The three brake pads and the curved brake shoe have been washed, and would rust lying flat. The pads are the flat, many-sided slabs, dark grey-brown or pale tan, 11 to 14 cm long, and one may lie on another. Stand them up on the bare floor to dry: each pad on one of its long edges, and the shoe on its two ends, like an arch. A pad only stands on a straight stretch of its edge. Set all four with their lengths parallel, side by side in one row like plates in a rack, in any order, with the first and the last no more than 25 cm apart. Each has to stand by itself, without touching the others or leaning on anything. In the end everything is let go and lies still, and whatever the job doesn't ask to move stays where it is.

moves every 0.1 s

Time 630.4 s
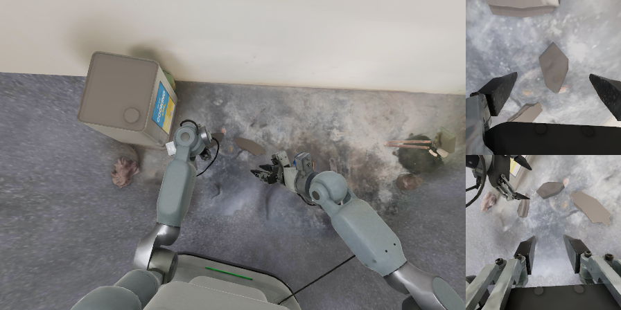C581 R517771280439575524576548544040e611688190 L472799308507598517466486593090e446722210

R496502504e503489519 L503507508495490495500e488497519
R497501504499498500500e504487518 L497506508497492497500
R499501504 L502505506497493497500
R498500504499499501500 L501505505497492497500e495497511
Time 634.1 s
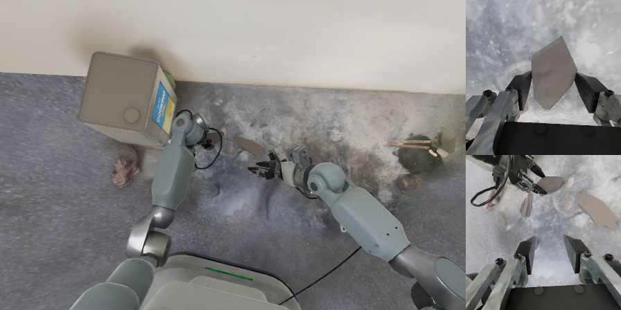C581 R514772282437575520574550545040e613681201 L475806312514598510448499585053e442720221

L500493504e493499502
L499498502
L499498502
L499498503
L500498503
L500498502
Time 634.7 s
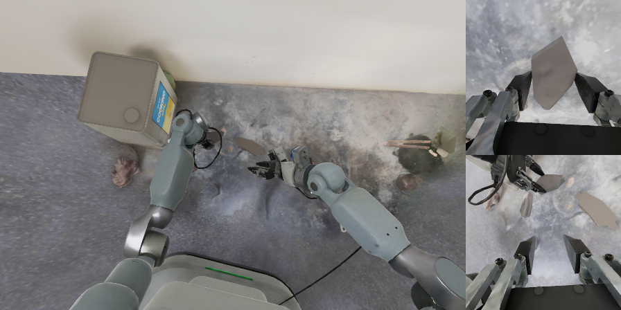C581 R514772282437575520574550545040e613681201 L475805313514598511448498585053e440720221

L500498502
hold
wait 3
L502497498502503500490
L504493496503505500490
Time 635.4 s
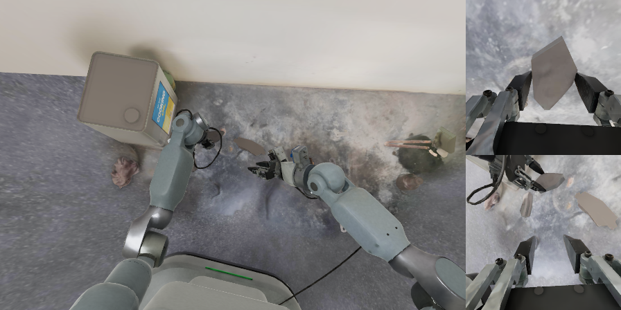C581 R514772282437575520574550545040e613681201 L476803313514598512450497586053e439720220

L509486492506508499490
L512480490509512499490
L515480487511515498490
L516482486512516498490
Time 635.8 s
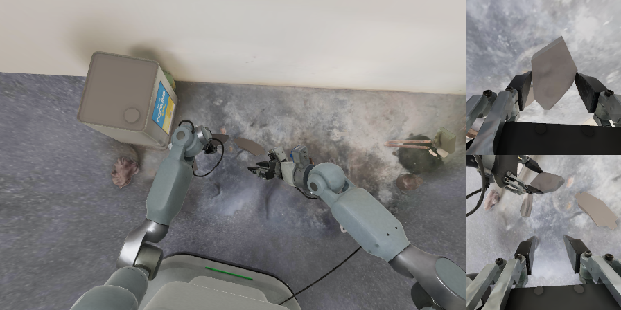C581 R514772282437575520574550545040e613681201 L481796309520596522466485593053e434722211

L514488485512515498490e474501474
L515492486512516498490e471499478
L513495486512517500490
L515496485511516499490
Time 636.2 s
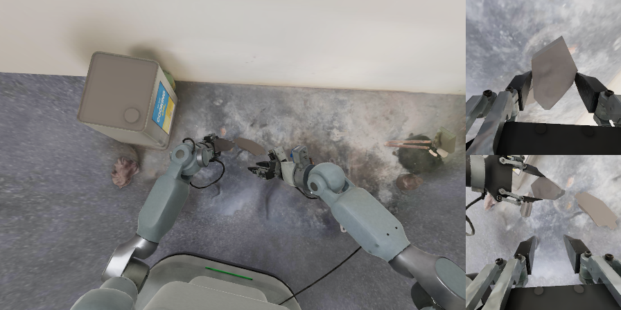C581 R514772282437575520574550545040e613681201 L486793304528590533487469594053e425721202

L515496485511516498490
L513496485512516498490e470493486
L514496485512515498490e468492489
L514497485511516499490
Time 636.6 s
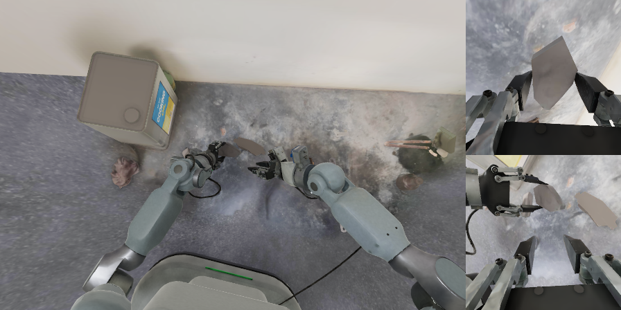C581 R514772282437575520574550545040e613681201 L491792299539583541507453588053e414719196

L515497485511517498490
L512496488512516498490
L508496489511515499490
L508495490511516498490
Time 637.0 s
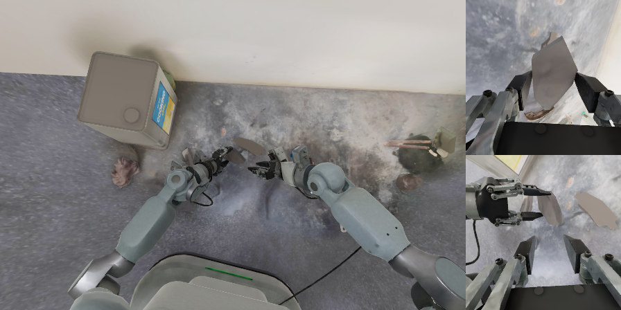C581 R514772282437575520574550545040e613681201 L496790295552574543525438575053e406716193

L507494493512516498490
L505496493512515499490
L506497492511515499490
L506496492511516498490
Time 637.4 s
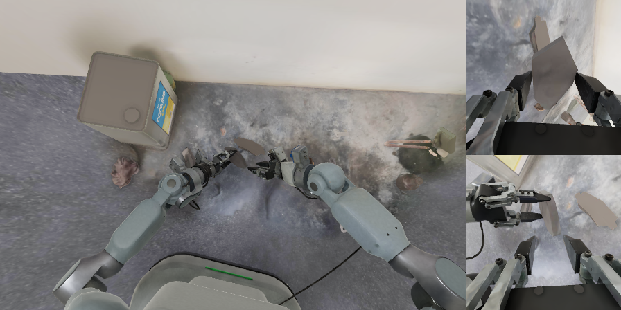C581 R514772282437575520574550545040e613681201 L499787293564564543539426555053e399712194

L505496493511516498490
L504496494511515499490
L505495494511515499490
L506495494511516498490
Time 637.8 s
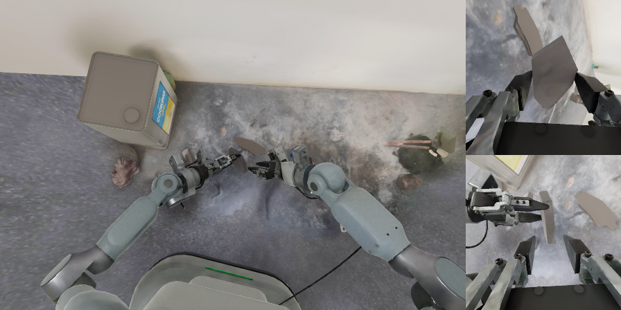C581 R514772282437575520574550545040e613681201 L501784291574556537547417531053e393709198

L505496495510514498490
L504497496509513499490
L504498496507509499490
L502498498505506499490
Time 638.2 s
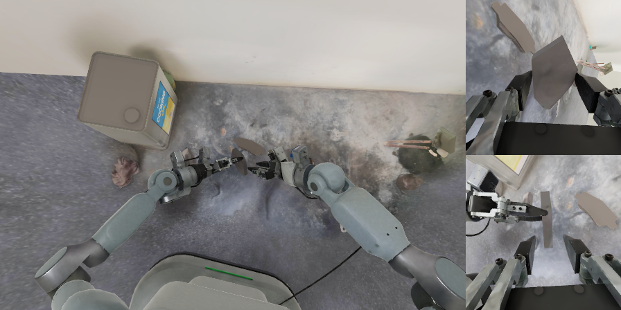C581 R514772282437575520574550545040e613681201 L503783290581550531549414513053e390707203

L501500498502503500490e494495509
Le495496508
hold
hold
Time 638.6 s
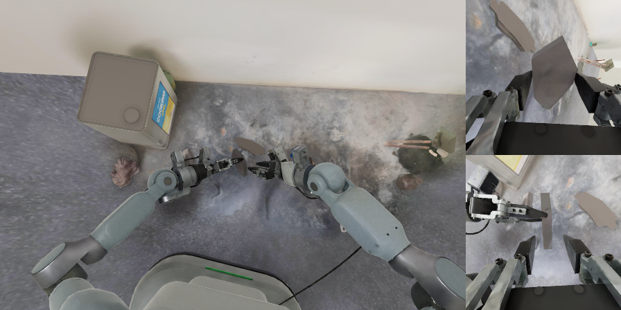C581 R514772282437575520574550545040e613681201 L503783289581550530549414511053e389706205

hold
hold
R497504500
R494507501
R487514501e494499515
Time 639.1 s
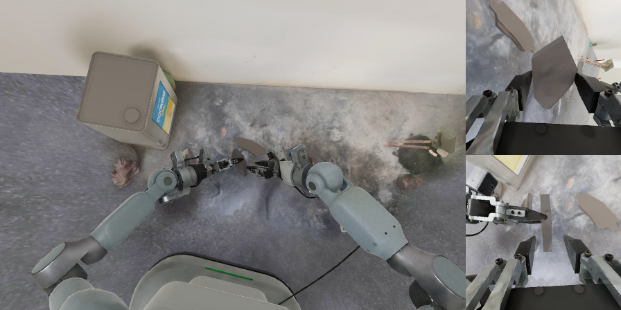C581 R513774283437575520574551545040e612681203 L503783289581550530549414511053e389706205

R483520501500499501500e491500519 Le495495507
R483522501 Le494494509
R484521502
R487516501500500501500
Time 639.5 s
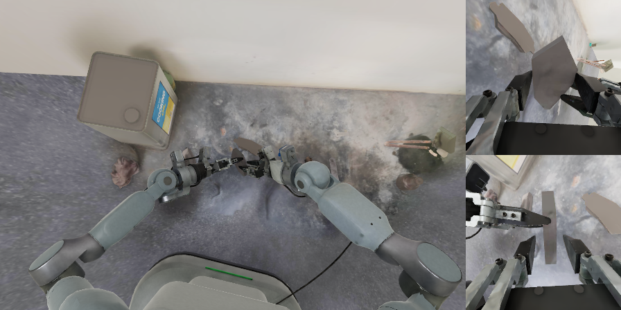C581 R506781284436574520573551546040e607683209 L503783290581550530549414511053e388705207

R491513499
R496508498500500500460e498496509
R497503498500500500460e500494508
R500500500500500499474
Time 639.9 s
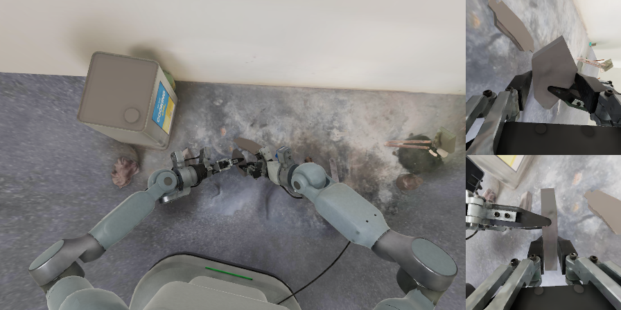C581 R505784284436574520573551545017e606683211 L503783289581550530549414511053e388704207

R499499500500500500483
R499499500500500500483
R499499500500500500483
L499500500500500500521
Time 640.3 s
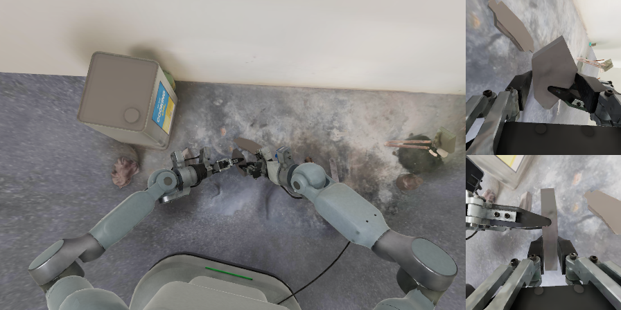C581 R505784284436574521573551545017e606683211 L503783289581550530549413511054e388704207

L499500500500500500521
L499501500500500500519
L500501499499500500506
hold
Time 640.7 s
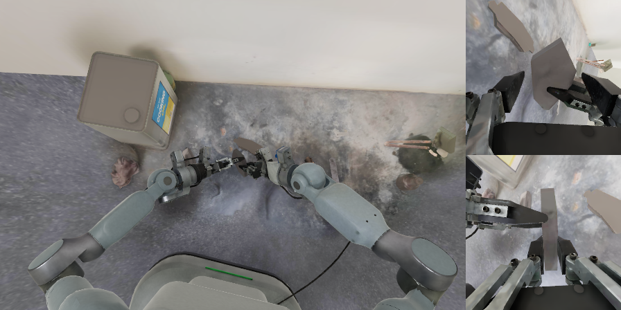C581 R505784284436574520573551545017e606683211 L503783290581550530549413511073e387704207

hold
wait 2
L496498499
L492496497
R501501498500501499490 L485492494500500501500e483486500
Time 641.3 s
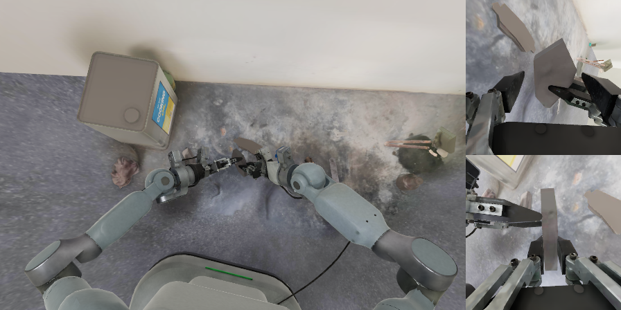C581 R505784284436574521574551545017e606683211 L501782289581550530549414512073e385702207

R502502496499503497490e503493503 L481490492500500502500e479481499
R504504491498507495490e505494499 L477493492501500506509
R507505487499509492490 L475497492500500509509
R507506482498511491490 L475501495500499513506
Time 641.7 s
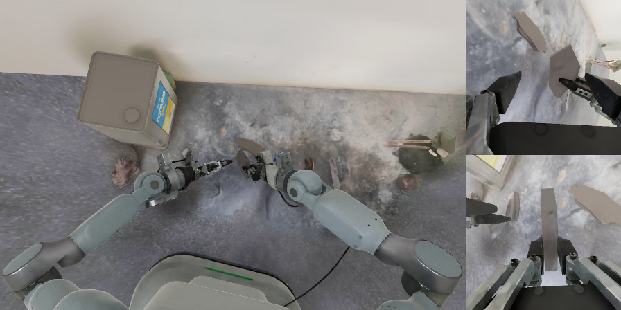C581 R508786282447581527584543534017e608682209 L490781287575559530559420512081e378695207

R504507478497513490490 L476505497501499516500
R504506479498513490490 L479506496501499517500
R504506479498513490490 L478507497500499517500
R506507480498514490490 L480507496500500516500
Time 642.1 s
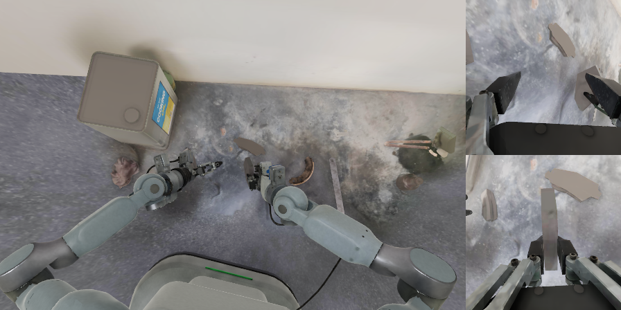C581 R513789275468589534595529514017e607687205 L479784286556576532577438513082e375692207

R504506480498513490490 L479508499501499517500
R504507479497513490490 L479508498500499517500
R504507480497513490490 L480508497500499516500
R505510481498513490490 L479508498501499517500
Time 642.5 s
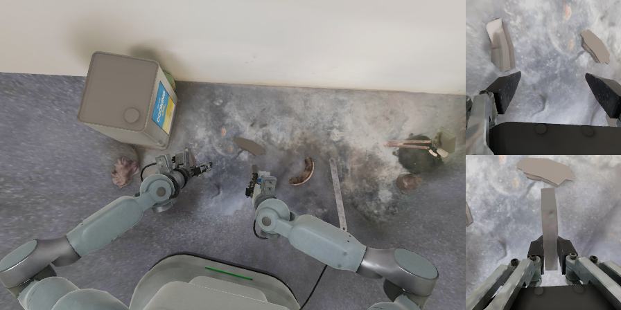C581 R516791268490593535599513492017e601693204 L467788286533588533591461515082e376694209

R505513482498512491490 L480509497500499517500
R504522485498509492490 L481513498500499516500e515515502
R504527489499507494490 L482516500500500515500e516516501
R504522492499504496490 L488514497499500510500
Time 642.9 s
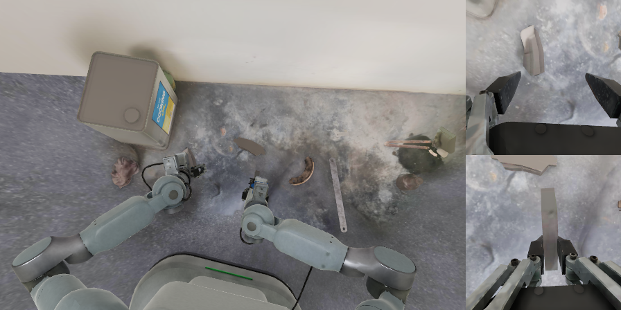C581 R517799264504594534598504479017e594700204 L459793285512593534597482516082e382698211

R504518494499502497490 L491512499500499507500
R502516497 L491513500500499507500
R501517496499501499490 L492514499499500506500
R501514496 L493511500500500504500
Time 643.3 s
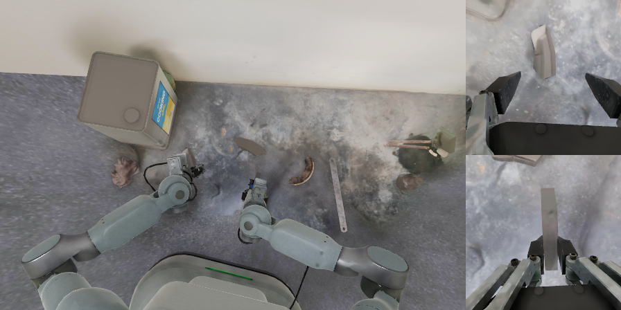C581 R518804263506594534597502477017e591702204 L455798286503594534598491516082e385701212

R501511497 L494509499500500504500
R501508497 L497505498
R501507497 L499505499500500502500
R500506498500500499490 L497506500
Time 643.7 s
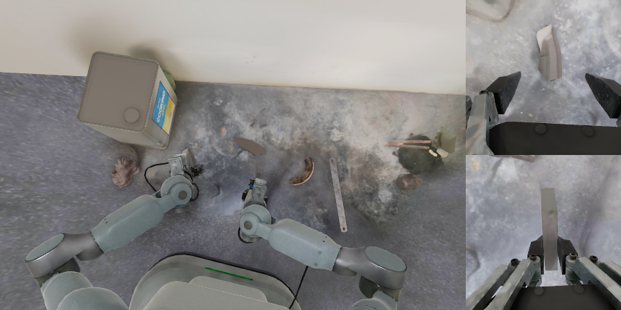C581 R518807263506594533597502477017e591703204 L454800286500594534598494516082e386702212

R500507498 L497507499499500502500
R500507497 L496507500500499503500
R501505497 L498505500
R500503497 L500503498
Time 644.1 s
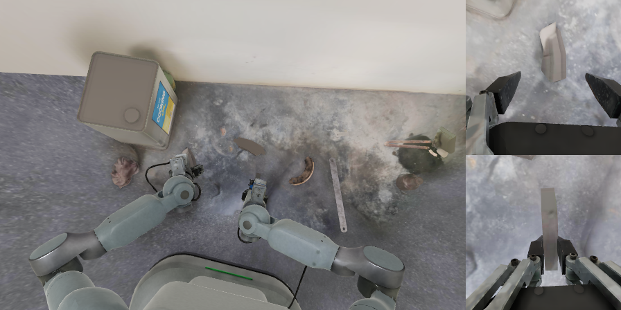C581 R519808263507594533597501476017e590703204 L453802286497594534598497517082e387703212

R499502498
R500502498
R500502498
hold
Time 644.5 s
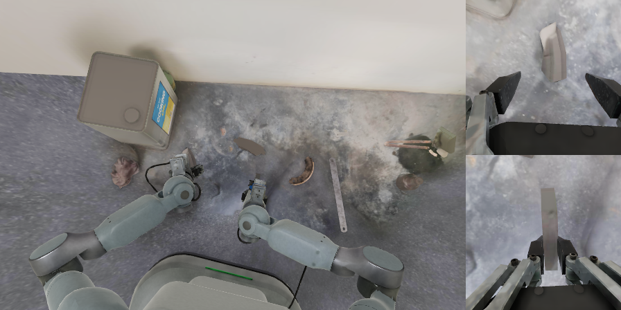C581 R518809262507594533597501477017e590703204 L453802286497594534598497517082e387703212

hold
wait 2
R500502500
R500503500
R500504500
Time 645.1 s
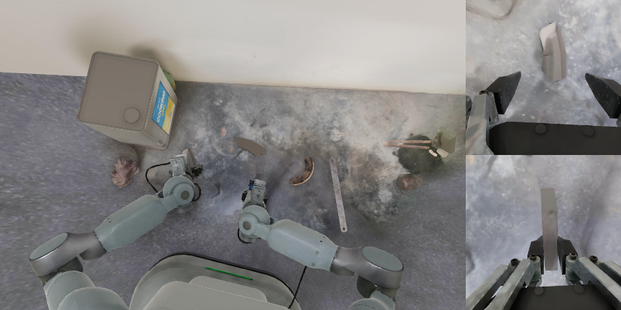C581 R518809262507594533597501477017e589703204 L453802286497594534598497517082e387703212

R500504500
R500503500
R500503500
R499504500
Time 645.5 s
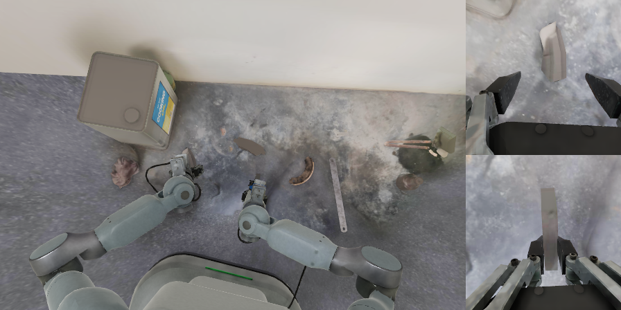C581 R519811263507594533597501477017e589704204 L453802286497594534598497517082e387703212

R499504500
R500504500
R500504500
R500504500
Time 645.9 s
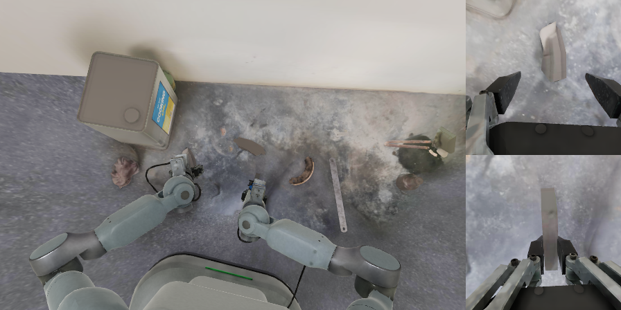C581 R518812263507594534597501477017e588704204 L453802286497594534598497517082e387703212

R500500500
R500500500
hold
hold
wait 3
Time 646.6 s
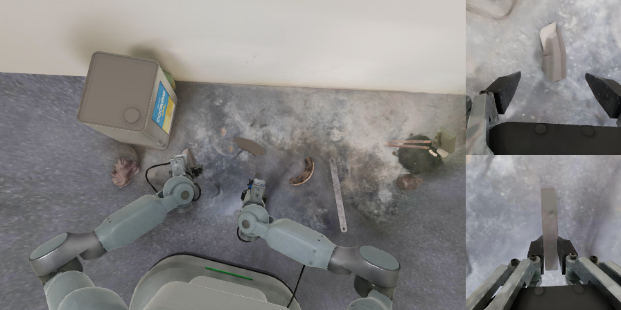C581 R518812263507594534597501477017e588704204 L453802286497594534598497517082e388703212

hold
R500500500501500500519 L499504501
R500500500501500500519 L499508503
R500501499500500500516 L499516505
R500501499500500500505 L498521507
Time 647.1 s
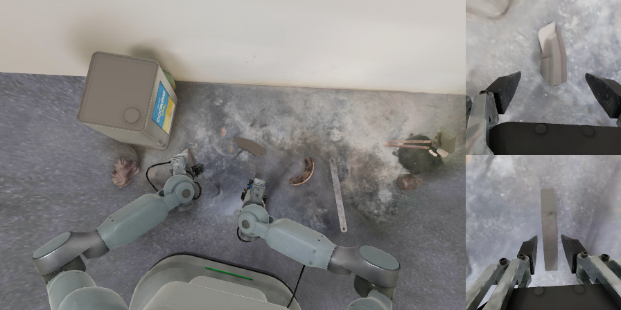C581 R518812263507594534597501477034e588704204 L453806287497594534598497517082e389704213

R500498499 L496523507499500501500
R500496499 L496522507
R500492499 L498516506499501500460
R500489500 L498511503499500500460
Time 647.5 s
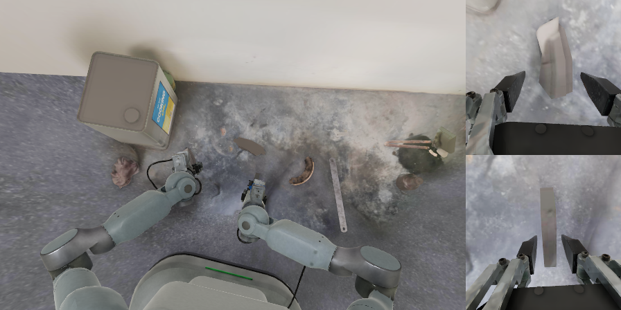C581 R518810262507594534597501477035e589704204 L452814290497594533599498517062e392706214

R500483502 L498505502500500500460
R500480503 L500502500500500500460
R500476503 L500500500500500500460
R499474502 L500500499500500500465
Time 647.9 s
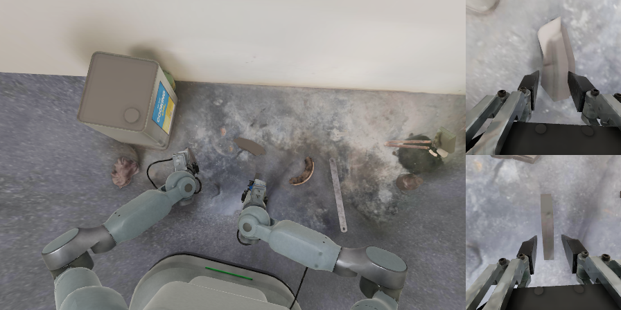C581 R518803262507594533597501477035e591702204 L452815290497594533599498517036e393706215

R499475503 L500500499500500500465
R499478503 L500500499500500500465
R500483503 L500492499
R500487503 L500485500
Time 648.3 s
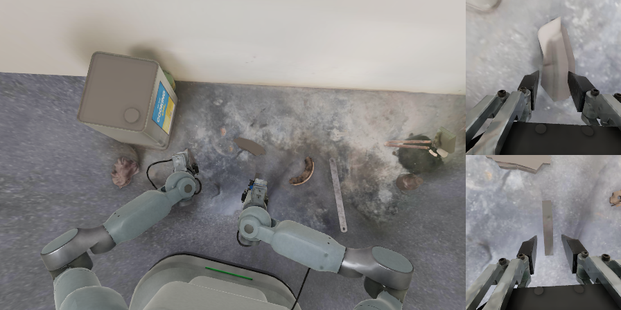C581 R518796262507594534597501477035e593700204 L451813289496594533599498517036e392706214

R500490503 L501482503
R500494503 L502488504
R501496503 L501491502e499500496
R501496502 L501490501
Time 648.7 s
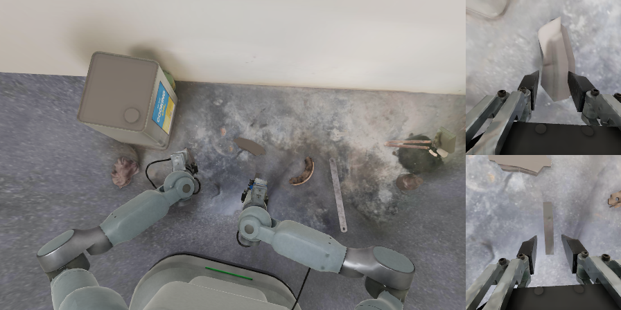C581 R518794262507594534597501477035e594700205 L451809290496594533599498517036e391705214

R501496502 L502489503
R501497502 L502489503
R501497502 L500490502
R501497502 L501490502
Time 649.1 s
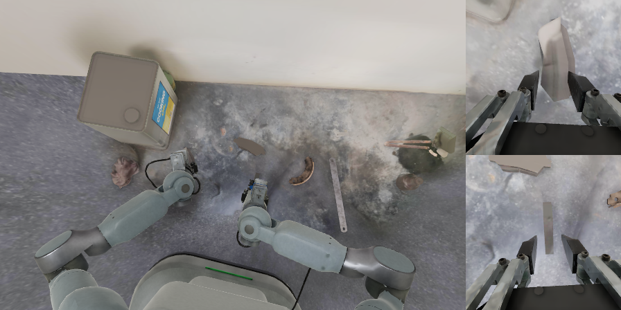C581 R518793262507594534597501477035e594700205 L452806290496594533599498517036e390705213

R501497503 L501492502
R501498502 L500495503
L500497502
L500497502
L500497502
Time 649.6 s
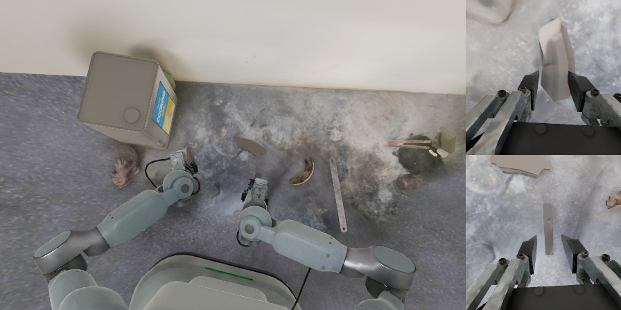C581 R518793263507594534597501477035e594700205 L452805290496594533599498517036e389704213

L500498503
L501499502
hold
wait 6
R499498501500500502500 L504495498500501498490
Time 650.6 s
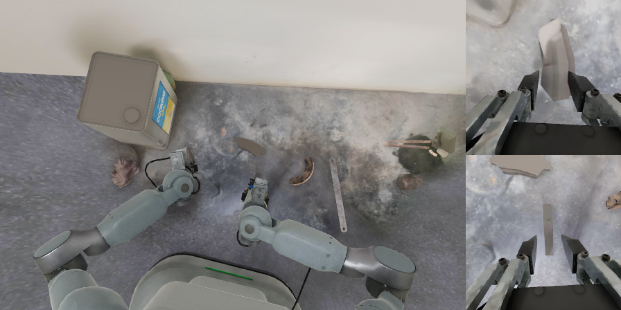C581 R518792263507594534597502477035e595699204 L452804290497594533599497517036e389704213

R498496502500500504500 L508489497500502496490
R496493506501499508500 L517481493500504491490
R494490508502499512500 L524476491500506488490
R498492506501500508500 L516483493500504492490
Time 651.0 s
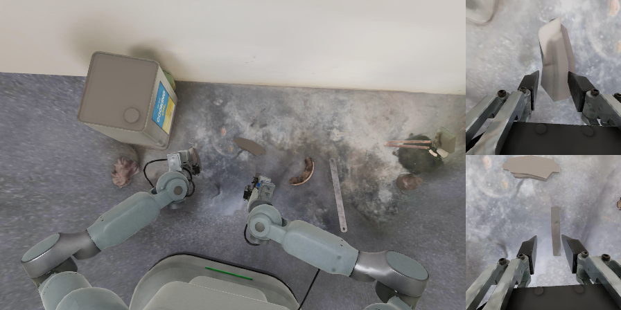C581 R517790265495594535597513478035e600696202 L459797288510594533598486511036e384700212

R496491507501500509500 L520487492499504490490
R490488510502499514500 L528487488499506486490
R497490509502500509500 L520489491500505490490
R496489508502500510500 L522494490499506489490
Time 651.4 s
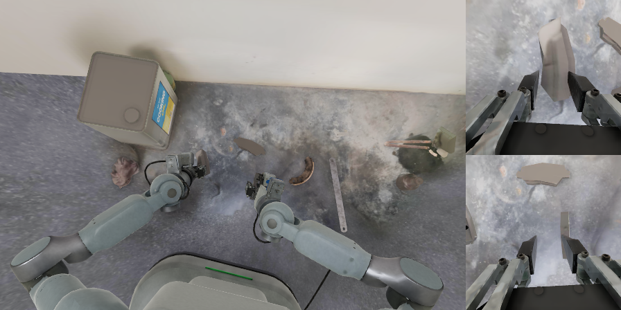C581 R514785268481591537593529479035e605693198 L468793285528591531595470504036e380697211

R490486509502499515500 L530495487499507485490
R498492507501500510500 L518498490499504491490
R497492507501500510500 L517499490499504491490
R492489508501500515500 L529495488499507485490
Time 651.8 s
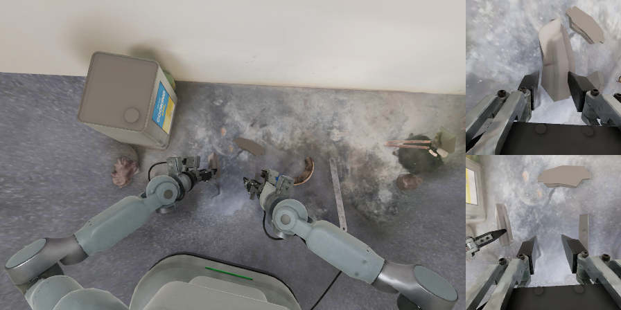C581 R510780272463584539586547481035e609689194 L479791281547584527588452496036e379696210

R499494507501500509500e505498488 L518498490499505491490
R499495506501500508500e503500489 L513497491499504492490
R493492506501500512500 L520492490499505489490
R498493507501500510500 L518493490499505490490
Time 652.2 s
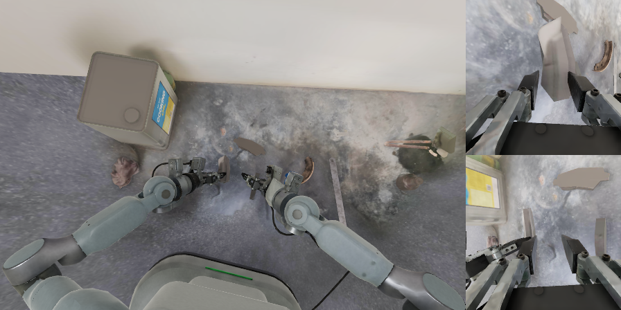C581 R509776275450577540578560483035e611688190 L488788278560576523579440491036e378695209

R499496504500500508500 L513493492499504492490
R499497503500500506500 L510494493499503493490
R499498502500500505500 L509494495500502494490
R498498501500500504500 L507495495500502496490e496494507
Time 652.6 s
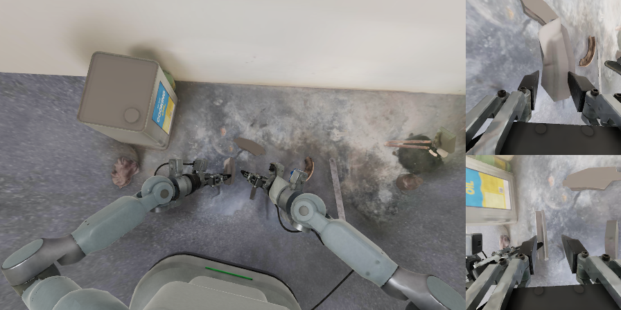C581 R508774277444572540573566483035e612687189 L492785276568570520573433488036e377694210

R499500501500500503500 L506496495499502496490e496494508
R499500501 L505496497499502497490
R500501500500501503500 L505497497500501497490
R499499500500500504500 L506496496500501496490
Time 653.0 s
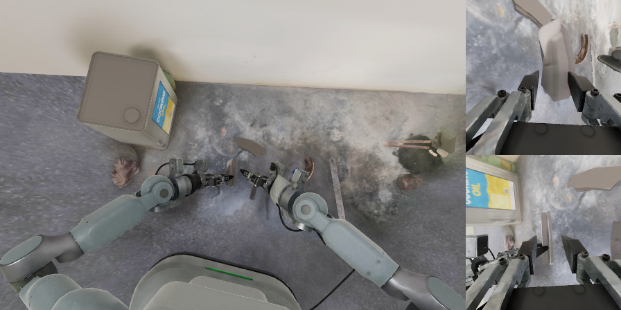C581 R507772278440569541570570484035e612687189 L494784276572567518570429486036e377693212

R500501500500500503500 L506496496499501496490
L503498497e498496506
L501499498e498496506
hold
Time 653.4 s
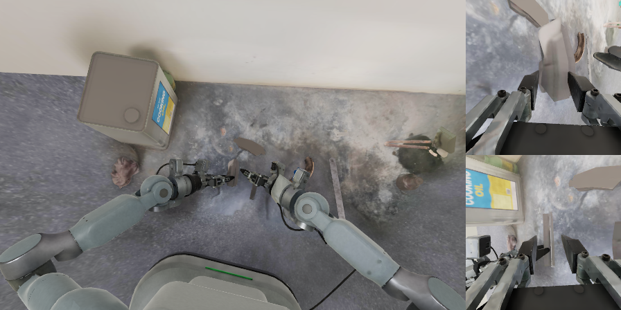C581 R507772278439568541569571484035e613687188 L495783275573566517568428486036e376692213

L502499498
L502499499
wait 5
R497502502
R494505503
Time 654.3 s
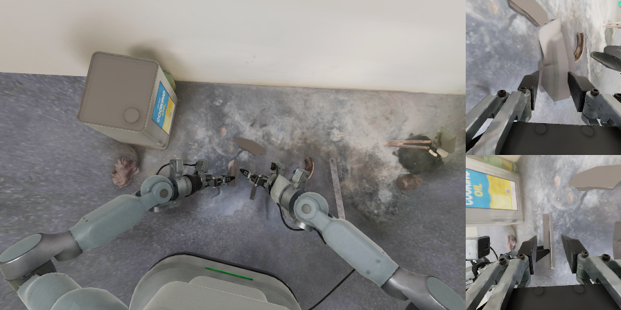C581 R506773278439568541568571484035e612688189 L495783275574565517568428486036e376692213

R489511506499500500500
R485517507
R483519508498500500500
R484520508 Le498496505
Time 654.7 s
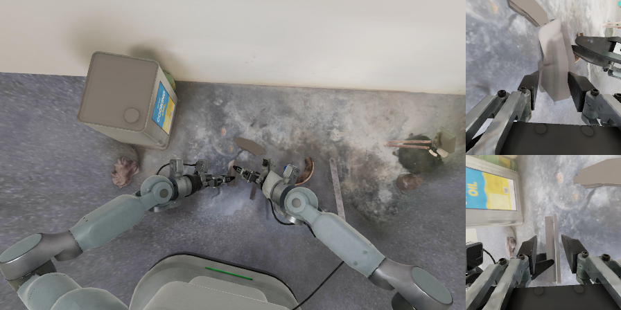C581 R500779282439568540568571483035e607693193 L496783275574565517567427486036e376692213

R489515506 Le498496506
R493511503
R497506502499500500465
R499502499499499500464
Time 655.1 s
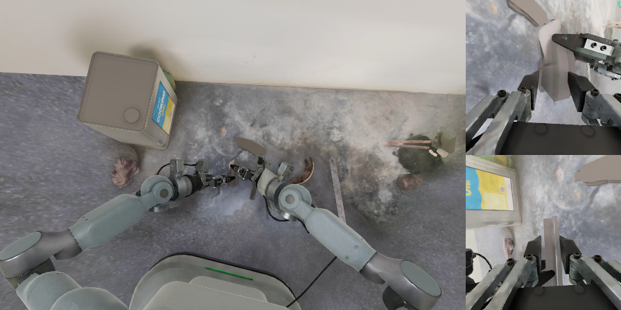C581 R497783283439569540568571482021e603695196 L496783275574565517567427486036e376692214

R500500499500500500477
R500499500500500500482
R500499500500500500482
R500499500500499500482
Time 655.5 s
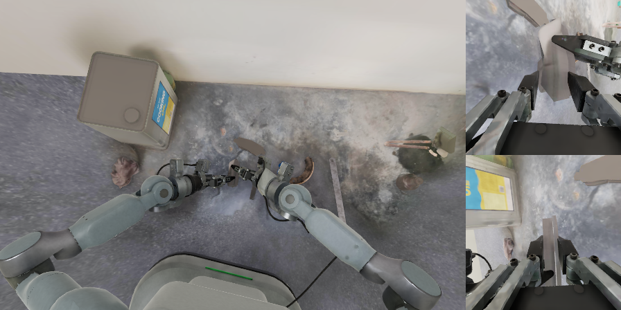C581 R497783283439569539568571482018e603695196 L496783275574565517567427486036e376691214

L499500500500500500521
L499500500500500500521
L499501500500500500519
L499502499500500501506
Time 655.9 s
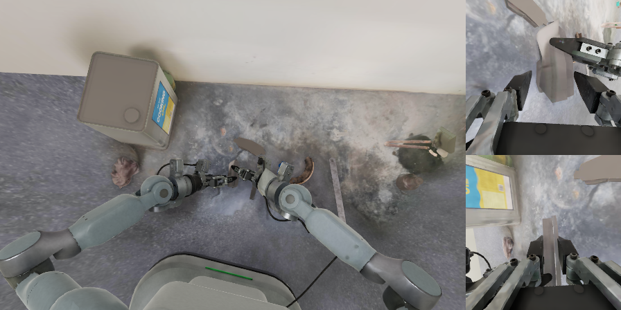C581 R497783283439569539568571482018e603695196 L496783275574565517567427486055e376691215

L499502500
hold
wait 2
L497498498
L493495497
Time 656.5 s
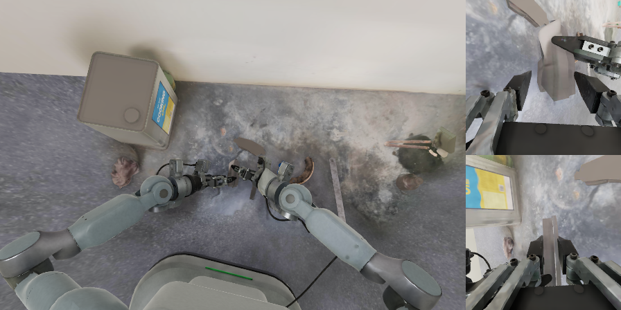C581 R497783283439569539568571483018e603695196 L495782274574566517568428486056e375690215

R499501499500501498490 L486489497500501500500
R498503499500501495490 L483484499501502500500
R493505496499500491490 L480482502504505502500
R491506495498500487490 L479482503505507504500
